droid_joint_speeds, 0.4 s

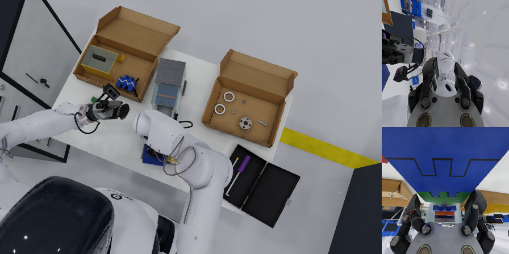R joints 10 -97 -43 -77 -107 -43 -15, 439 40 95, 24 4 -97, -18 98 -1, 109. L joints 42 -30 0 -86 -106 -41 -62, 415 159 271, 37 -84 40, 13 48 87, 38. Camera 174 -186 1321, 24 9 -97, 36 -93 1

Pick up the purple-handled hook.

[0.08, 0.03, 0.03, -0.06, 0.00, -0.02, -0.04, 0.00, 0.00, 0.00, 0.00, 0.00, 0.00, 0.00, 0.00, 0.65]
